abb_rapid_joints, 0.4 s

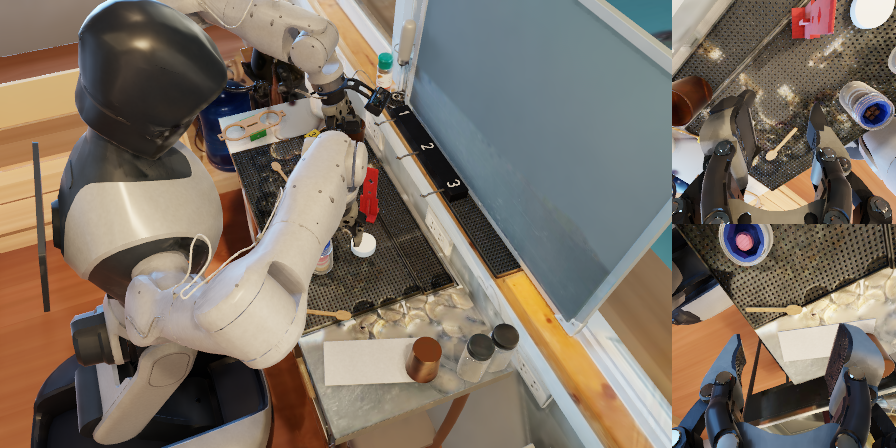R joints 71 -53 -41 -112 41 -9 73, 342 -143 223, 8 13 -99, 89 -45 2, 71. L joints -53 -55 33 -93 -36 4 -65, 464 123 218, 22 -20 -95, -66 -75 0, 40. Camera 106 -749 1082, 22 58 -78, 93 -36 0
T_ROB_R: MoveAbsJ [71.5,-52.7,-41.0,-111.6,40.9,-9.4,73.2], vmax, fine, tool0;
T_ROB_R: g_MoveTo 71.0;
T_ROB_L: MoveAbsJ [-52.5,-55.0,32.8,-93.5,-35.9,4.2,-65.3], vmax, fine, tool0;
T_ROB_L: g_MoveTo 40.2;

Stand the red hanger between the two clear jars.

T_ROB_R: MoveAbsJ [73.2,-53.8,-42.7,-111.7,41.8,-10.0,72.3], vmax, fine, tool0;
T_ROB_R: g_MoveTo 71.6;
T_ROB_L: MoveAbsJ [-50.2,-63.2,30.8,-87.2,-38.5,6.5,-66.1], vmax, fine, tool0;
T_ROB_L: g_MoveTo 40.4;
